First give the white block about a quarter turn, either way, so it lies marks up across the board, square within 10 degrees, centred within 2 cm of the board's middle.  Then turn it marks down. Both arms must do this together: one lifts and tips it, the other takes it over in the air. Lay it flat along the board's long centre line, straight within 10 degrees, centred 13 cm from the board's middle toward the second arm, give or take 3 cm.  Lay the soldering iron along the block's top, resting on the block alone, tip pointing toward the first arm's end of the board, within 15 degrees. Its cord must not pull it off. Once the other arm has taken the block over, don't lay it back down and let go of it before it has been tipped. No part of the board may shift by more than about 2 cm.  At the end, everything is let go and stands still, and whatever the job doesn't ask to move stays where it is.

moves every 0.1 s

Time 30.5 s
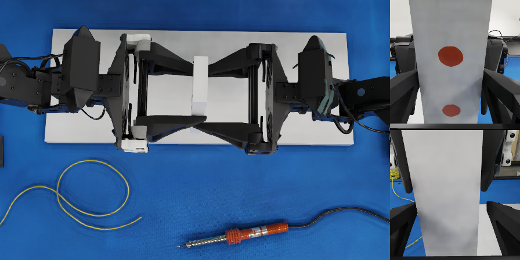C578 R503637292400501501501499600065 L506630290600500500500502400054

hold
R499500498501500500460
R499500498501500500460 L501500498
R500500500501500500460 L501500498
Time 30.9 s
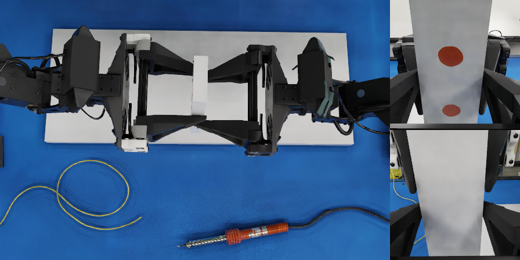C578 R502637292400501501501498600054 L506630290600500500500502400054

R500500500501500500460 L501501498
R500500500501500500460 L501500498
L501500498
L501500498
L501500498
L501501498
L501500498
L501501498
L501501498
L501501498
L501500498
L501500498500500500514
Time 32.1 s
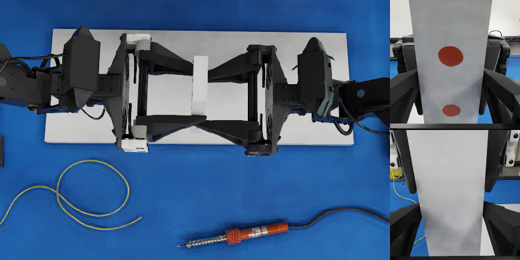C578 R502637292400501501501498600054 L506630290600500500500502400054

L501500498500500500513
L501501498500500501511
hold
hold
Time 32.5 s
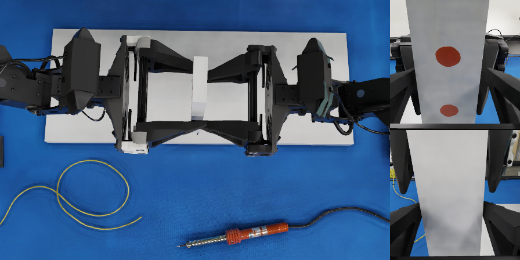C578 R502637292400501501501498600054 L506631290600501500500502400065

hold
hold
L486498500
L471498500
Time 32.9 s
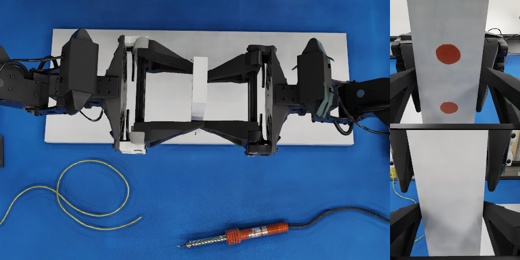C578 R502637292400501501501498600054 L503631290600501500500502400065

L459498501
L456498501
L464499501
R504505504501501493490 L464499503
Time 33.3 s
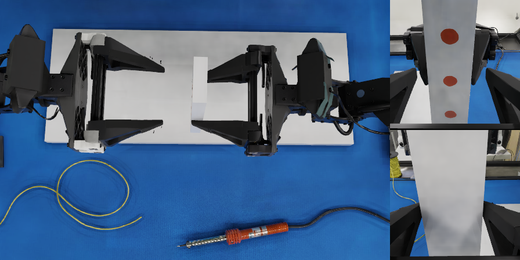C578 R502638292400503501501498600054 L490628290600500500500502400065

R509511507501502487490 L461500503
R510508507502502487490 L465500503
R512509508502502486490 L465501504
R514512510502502484490 L463502505
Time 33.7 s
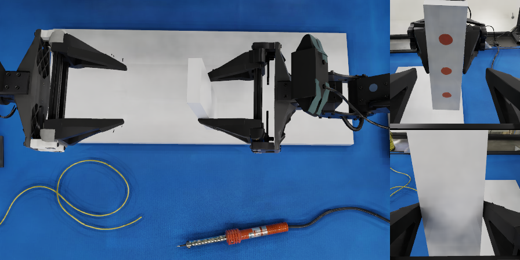C578 R505642294402519503502495600054 L478626289600499499499503400065

R513511509502502486490 L467502505499498501500
R514513510502502484490 L466503505
R516514510502502481490 L463504504499498502500
R516515512502502479490 L467504504499499503500
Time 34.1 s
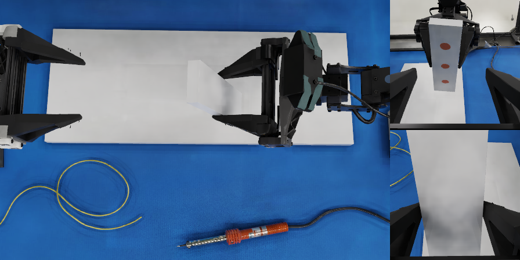C578 R510648296409541505502492600054 L465623290600497500500502400065

R516514513502502479490 L473506504499499503500
R516513513501502479490 L485508504500499503500
R514512514502503481490 L494508503500499503500
R510506509500500486490 L500509503499499503500
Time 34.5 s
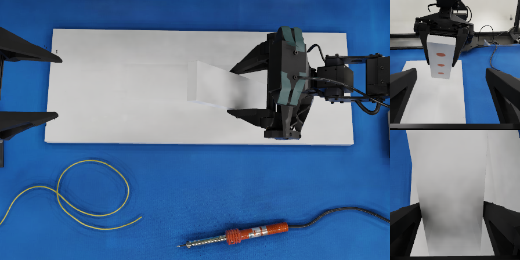C578 R516654300422562509501487599054 L459623290600497500500503400065

R511507509498501485490 L501510503499499503500
R512509510496503483490 L501509503499499503500
R515513512497503480490 L501509502499499503500
R516515513498502478490 L502508502499499503500
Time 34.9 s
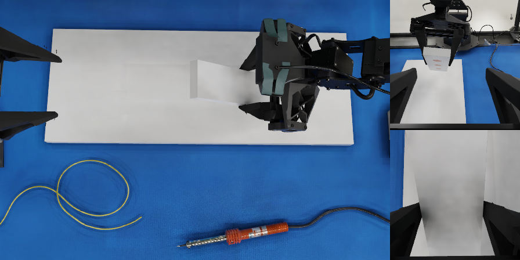C578 R520658303438578508499490599054 L459623291600498500500502400065

R516517513498502477490 L502508502499499503500
R516517513498502477490 L502509501
R517517512498501477490 L502508501
R517517512498501477490 L502507501
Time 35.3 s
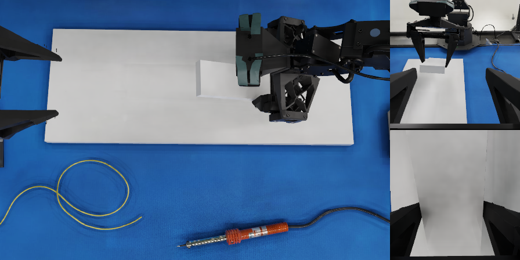C578 R526665307462592506498493600054 L459623291600498501501502400065

R517518512497501477490 L502508501
R517519513496501478490 L502507501
R518525513496502478490 L502508501
R517528512496502480490 L502508501
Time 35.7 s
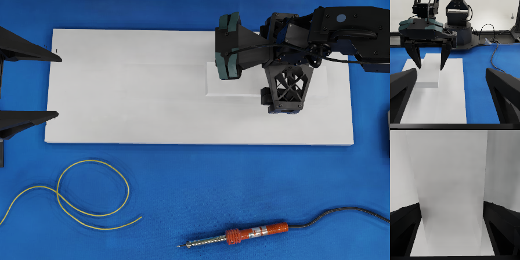C578 R532673310488599502498498600054 L459623291600498501501502400065

R512523508497501485490 L502508501
R507519505498500491490 L502507501
R504518503498500495490 L502508501
R503517502499500496490 L502508500
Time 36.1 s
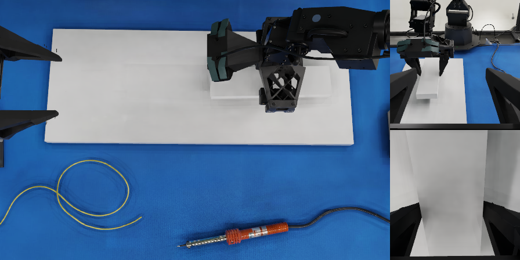C578 R534680312498600500497500600054 L459623291600498501501502400065

R503515502499501497490 L502508501
R504513502 L502508501
R504509502 L502508501
R505508501 L502508501
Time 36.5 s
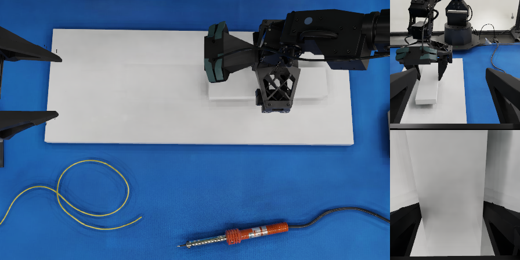C578 R534683313499600500498500600054 L459623291600498501501502400065

R505509500 L502508501
R506511500 L502508501
R506511500 L502508501
R505510500 L502508501
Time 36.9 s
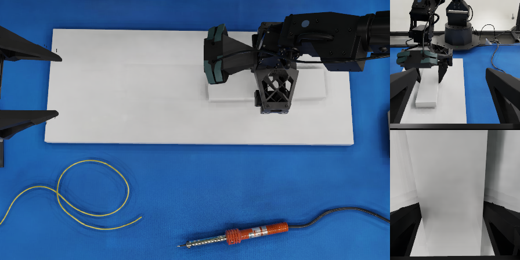C578 R534686313499600500498500600054 L459623291600498501501502400065

R506507500 L502507501
R506505500 L502507501
R506503500 L502507501
R506503499 L502508501
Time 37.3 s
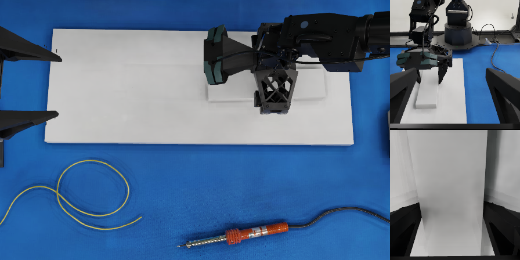C578 R534686313499600500498500600054 L459623291600498501501502400065

R505503500 L502508501
R506503499 L502508501
R506503499 L502507501
R506503500 L502508501
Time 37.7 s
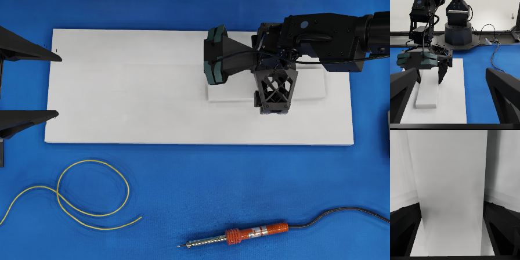C578 R534686313499600500498500600054 L459623291600498501501502400065

R506503500 L502507501
R506503500 L502507501
R506503499 L502508501
R506503499 L502507501
R505503500 L502508501
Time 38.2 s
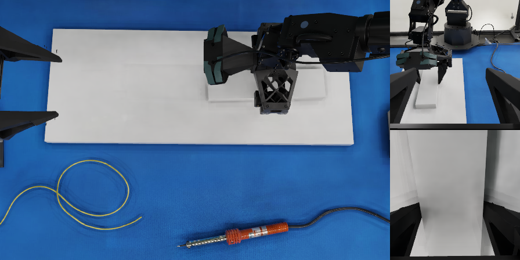C578 R534686313499600500498500600054 L459623291600498501501502400065

R505503500 L502508501
R506503500 L502508501
R505503500 L502507501
R505503500 L502508501
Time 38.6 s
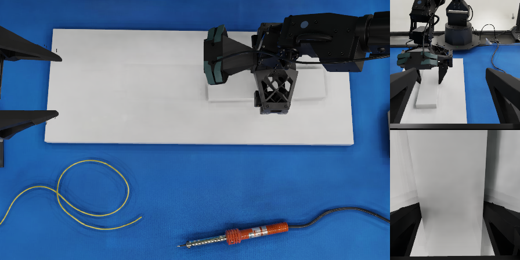C578 R534686313499600500498500600054 L459623291600498501501502400065

R505503500 L502507501
R505503500 L502508501
R506503500 L502508502
R505503499 L502507502
R505503499 L502508501
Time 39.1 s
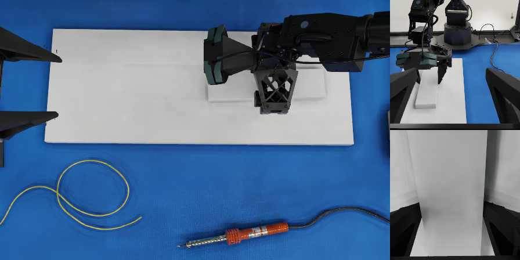C578 R534686313499600500498500600054 L459623291600498501501502400065

R505503500 L502508501
R505503500 L502508502
R505503500 L502507501
R505503499 L502507501
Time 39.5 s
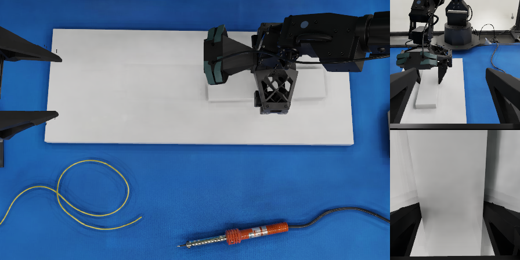C578 R534686313499600500498500600054 L459623291600498501501502400065

R505503499 L502507501
R503501500 L502507501
R500499501 L502508501
R501500500499500498514 L502507501
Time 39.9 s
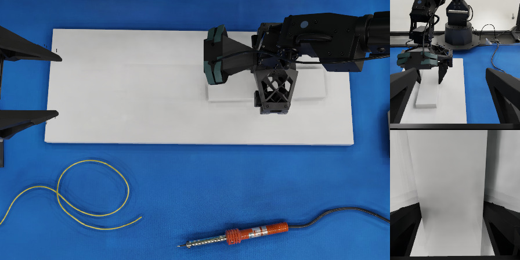C578 R534686313499600499498501600054 L459623291600498501501502400065

R501501500500500498512 L502507501
R501500500500500498510 L502508501
L502507501
L502508501
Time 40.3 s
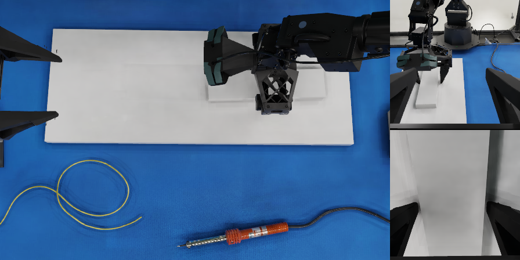C578 R535687312502600499498501600064 L459623291600498501501502400065

R498499501 L502508501
R497498501 L502506501
R498483500 L502507501
R498468500500500501500 L502508501
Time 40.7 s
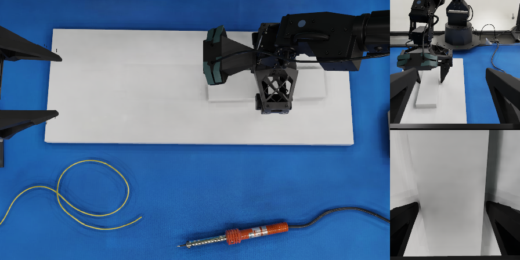C578 R535685312503600498498502600064 L459623291600498501501502400065

R497450494 L502508501
R495440488501499504500 L502507501
R495451475501498504500 L502507501
R495467464500496502500 L502507501
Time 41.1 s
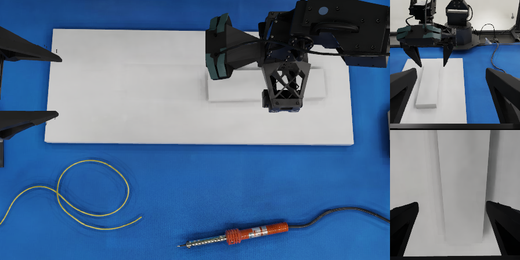C578 R534670308501600499497501600064 L459623291600498501501502400065

R494479459500496501500 L502508501
R494486458500495501500 L502508501
R494489457500495502500 L502508501
R494491456500496502500 L502507501
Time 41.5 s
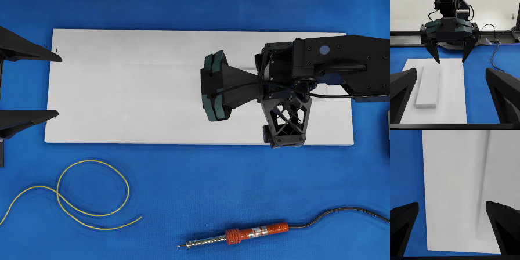C578 R533667293502600499491501600064 L459623291600498501501502400065

R495492471500497502500 L502507501
R496493471500497501481 L502507501
R495493467500498501481 L502508501
R494494458500496501488 L502507501
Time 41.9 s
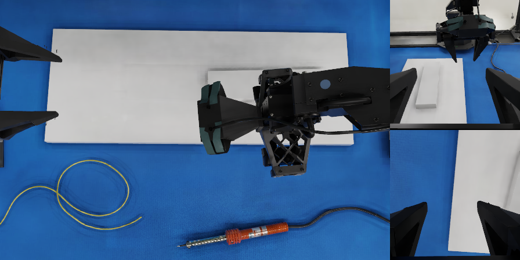C578 R532665282501600499488501599046 L459623291600498501501502400065

R496496469500496501500 L502508501
R495497470 L502508502
R495497467500499500500 L502508501
R495496458500497500500 L502507501
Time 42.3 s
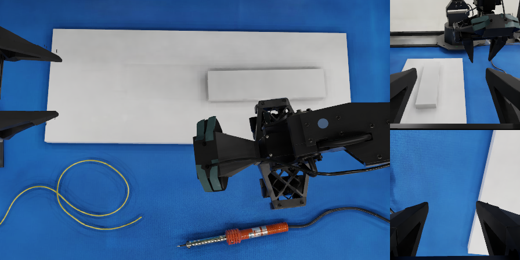C578 R531665271501600499485501599045 L459623291600498501501502400065

R497497469500497500500 L502507501
R496497469500498501500 L502507501
R495497466 L502507501
R495497458500498500500 L502507501
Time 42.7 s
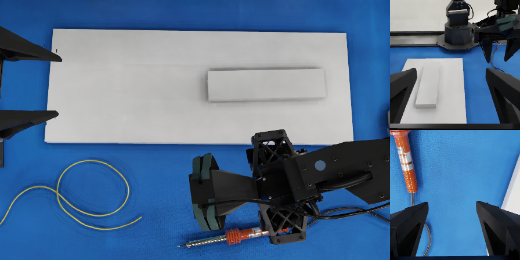C578 R529664260501600499483501599045 L459623291600498501501502400065

R497497469 L502507501
R497507472 L502507501
R495515473 L501505501
R495518470 L501504501
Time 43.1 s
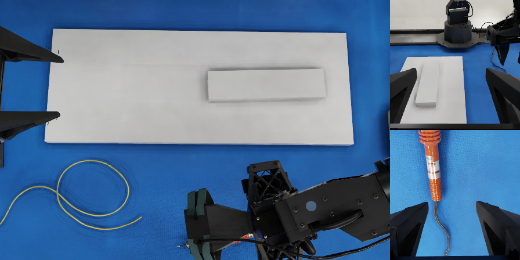C578 R529668251503600500482501598045 L460624291600499501501502400065

R497519477 L501504501
R498519487 L501504501
R498517494 L501504501
R501516497 L500503501
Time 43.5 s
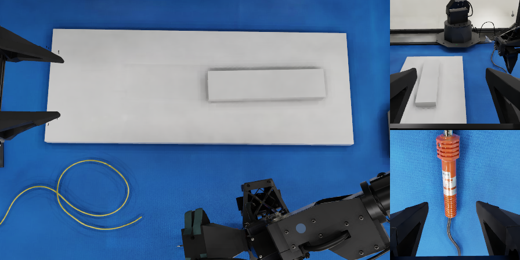C578 R527674246501600499481501598045 L460624291600499501501502400065

R502513498 L500503501
R502510499 L500504501
R502509498 L500504501
R502509498 L500503501
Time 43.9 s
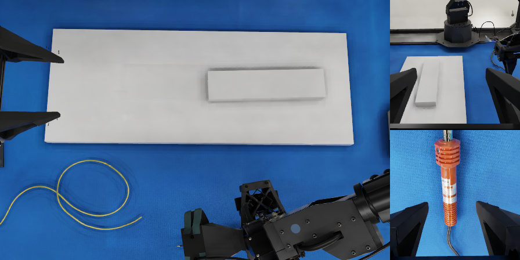C578 R527678246501600499481501598045 L460624291600499501501502400065

R503509499 L500503501
R502509499 L500504501
R503507499 L500504501
R503504500 L500504501
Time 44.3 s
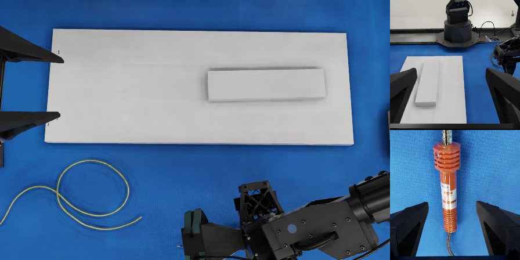C578 R527681246501600499481501598045 L460624291600499501501502400065

R503502499 L500503501
R503501499 L500503501
R502500499 L500503501
R502500498 L500503501
R502500498 L500503501
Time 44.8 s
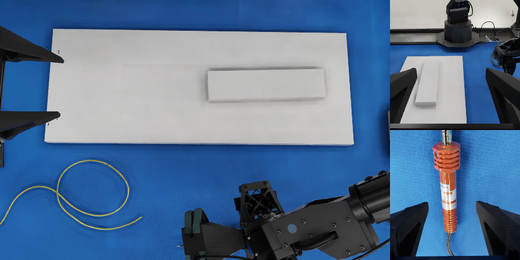C578 R527681246501600499481501598045 L460624291600499501501502400065

R502500499 L500504501
R502500499 L500503501
R502500499 L500503501
R502500498 L500503500
R502500499 L500503500
R502500499 L500503501
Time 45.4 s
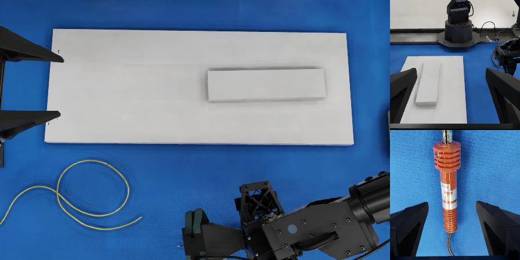C578 R528681246501600499481501598045 L460624291600499501501502400065

L501504500
R501499499 L500503501
R501499499 L500503501
L501503501
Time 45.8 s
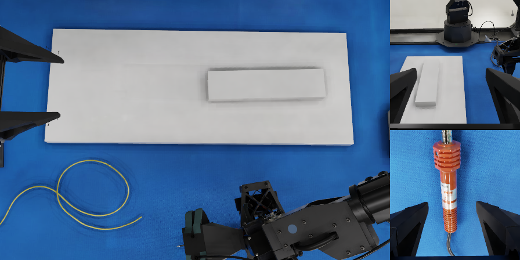C578 R528681246501600499481501598045 L460624291600499501501502400065

L501503501
L500504501
L500503501
L500503501
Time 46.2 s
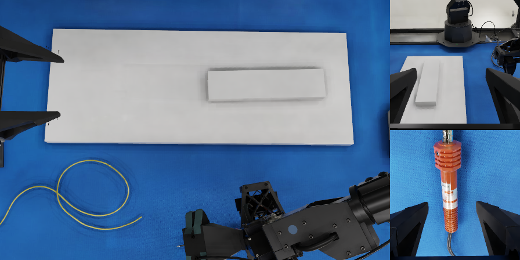C578 R528681246501600499481501598045 L460624291600499501501502400065

L500503501
L500503501
L500503501
L500503501
L500503501
L500503501
L501503501
R500502499 L500503501
R499505499500499501500 L500504501
R500507499 L500503501
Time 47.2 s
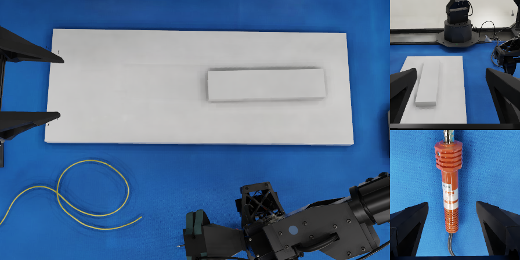C578 R528682245501600499481501598045 L460624291600499501501502400065

R500509498 L500503501
R500510499 L500503501
R500510499 L500503501
R500511500 L500503501
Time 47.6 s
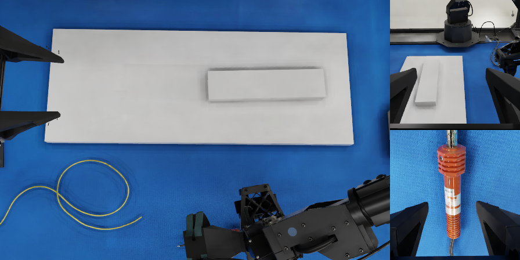C578 R528684245500600499481501598045 L460624291600499501501502400065

R501512500 L500503501
R501512500 L501503501
R501511500 L501503501
R501512501 L501502501
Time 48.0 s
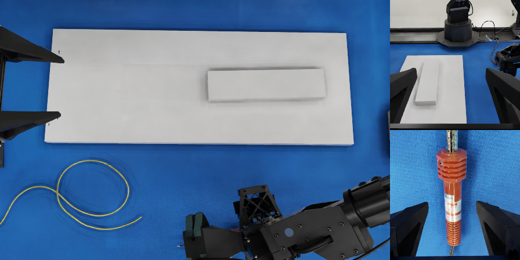C578 R527686245500600499481501598045 L460625291600500501501502400065

R501511501 L500502500
R501512501
R501512501
R501511501
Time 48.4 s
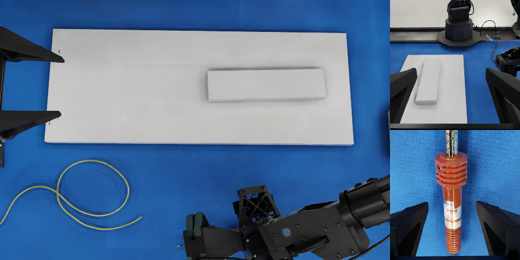C578 R528689245500600499481501598045 L460625291600500501501501400065

R501511501
R501511500
R501511501
R501511501
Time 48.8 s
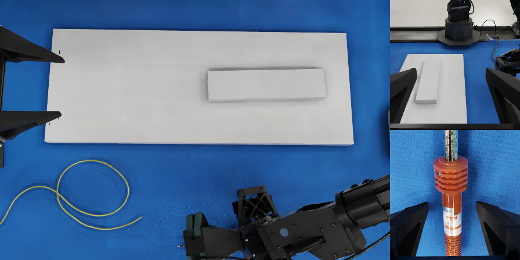C578 R527691245500600499481501598045 L460625291600500501501501400065

R502513501
R501511501
R500500500500500500500
hold
R500500500
R500499500
R500499500
R500499500500500500460
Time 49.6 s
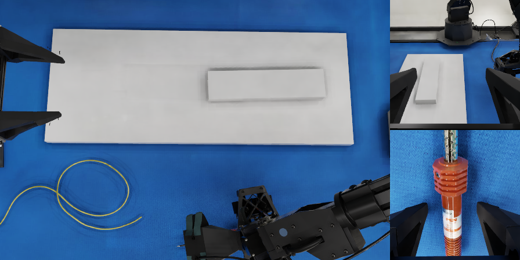C578 R528692245500600499481501598038 L460625291600500501501501400065

R500500500500500500460
R500499500500500500469
R500499500500500500487
R500499500500500500487
R500499500500500500487
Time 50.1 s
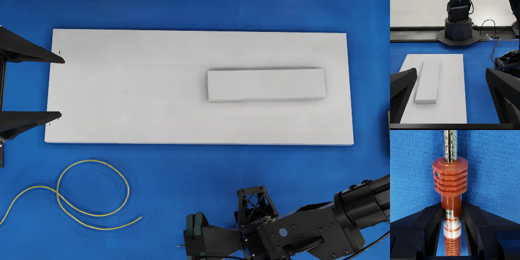C578 R528692245501600499481501598014 L460625291600500501501501400065

R499484500
R499468500
R497448504
R495436509
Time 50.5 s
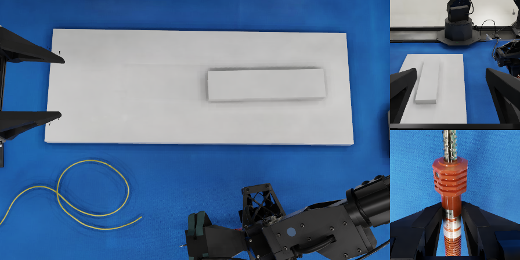C578 R529682246503600500481501598014 L460625291600500501501501400065

R495448522499501503490
R495463534499502502490
R495474541500503502490
R498485544500504501490
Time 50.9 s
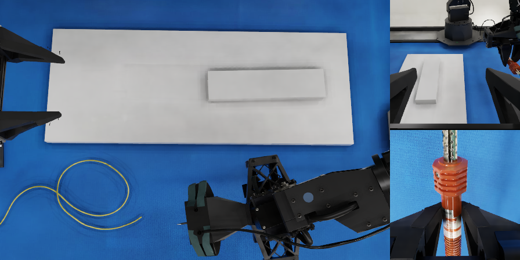C578 R528670256501600499483501599014 L460625291600500501501501400065

R500492544500503500490
R500497544500503500490
R500499531
R500499531500503501490
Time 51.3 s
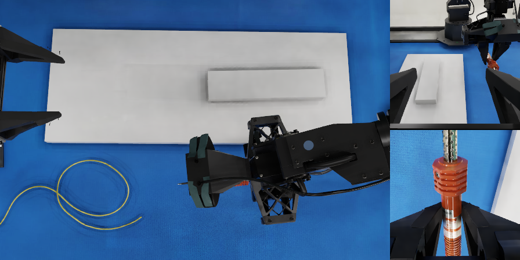C578 R529669269501600499487501599014 L460625291600500501501501400065

R500499534500503501490
R500498542500504501490
R499499533500504500490
R500499532500504500490
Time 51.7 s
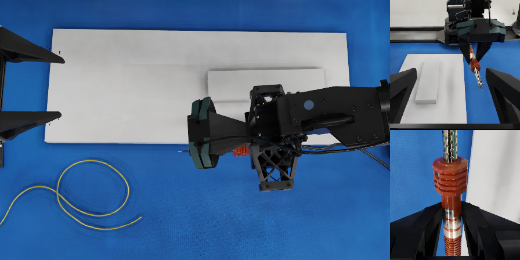C578 R529669280501600499492501600014 L460625291600500501501501400065

R500500535500503500490
R501500542500504500490
R500499533500504501490
R500499532500504501490
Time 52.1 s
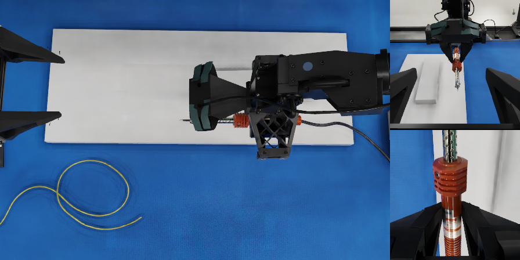C578 R529669292501600499496501600014 L460625291600500501501501400065

R500499535500503501490
R501500542500504500490
R500500533500504500490
R499508530500503500490
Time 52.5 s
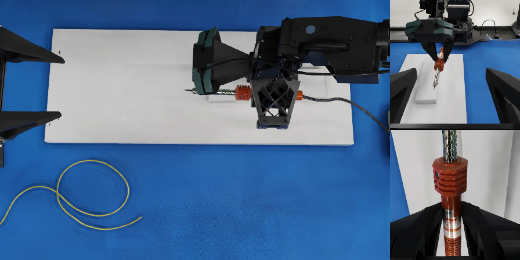C578 R530669303501600499501501600014 L460625291600500501501501400065

R498515528500502500490
R497519530
R499514523
R499516512
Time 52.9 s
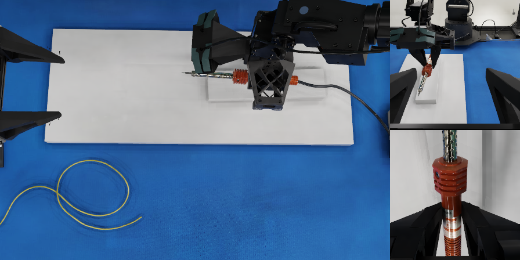C578 R529674311501600499503501600014 L460625291600500501501501400065

R499518506500501500490
R500520503
R501518503
R501516503
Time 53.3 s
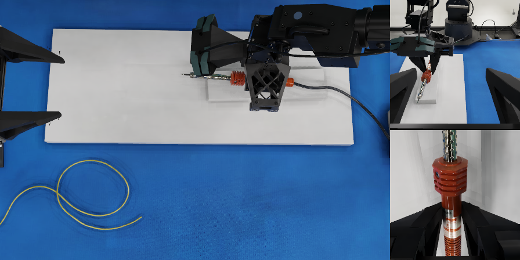C578 R529679312500600499503501600014 L460625291600500501501501400065

R502511503
R502510504
R501511503
R501513503
